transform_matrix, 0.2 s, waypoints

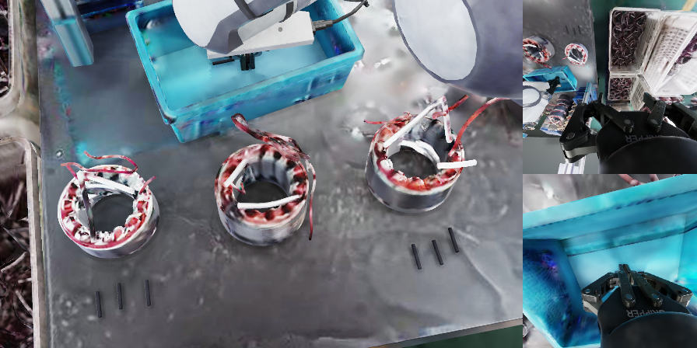R 602 -102 20, 1 1 -100, 9 100 1, 8. L 348 353 394, 47 0 -88, 2 100 1, 88. Camera -1 4 856, 44 -8 -89, -25 -97 -3
right matrix: -0.996 0.088 0.006 0.602 0.088 0.996 0.006 -0.102 -0.005 0.006 -1.000 0.020; gripper: 0.008
left matrix: -0.884 0.017 0.467 0.348 0.021 1.000 0.003 0.353 -0.466 0.013 -0.884 0.394; gripper: 0.088

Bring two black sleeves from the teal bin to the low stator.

right matrix: -0.996 0.088 -0.005 0.600 0.088 0.996 0.006 -0.102 0.005 0.005 -1.000 0.092; gripper: 0.000
